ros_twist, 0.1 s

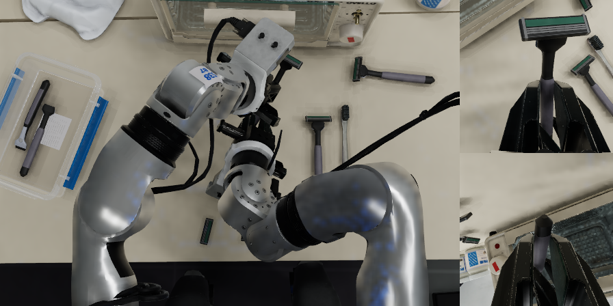R 327 -17 76, 73 -11 -67, 39 88 28, 12. L 365 -38 97, 26 -43 -87, -65 -74 18, 11. Camera 150 -6 842, 17 4 -99, -2 -100 -4

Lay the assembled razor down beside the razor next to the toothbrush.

right_twist: {linear: {x: 0.000, y: 0.000, z: 0.000}, angular: {x: 0.00, y: 0.00, z: 0.00}}
right_gripper: {position: 0.000}
left_twist: {linear: {x: 0.000, y: 0.000, z: 0.000}, angular: {x: 0.00, y: 0.00, z: 0.00}}
left_gripper: {position: 0.000}
